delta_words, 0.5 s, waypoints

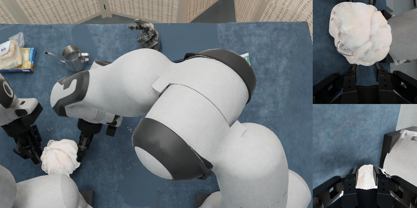R -243 967 170, -33 70 -63, 1 -67 -75, 30. L -382 966 164, 34 70 -63, 1 -67 -74, 30. Camera 1017, 0 94 33, 100 0 0

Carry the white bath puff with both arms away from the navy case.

R right 38 up 44 away 37 tipleft 1 open 55 L left 41 up 42 away 38 ccw 1 open 55
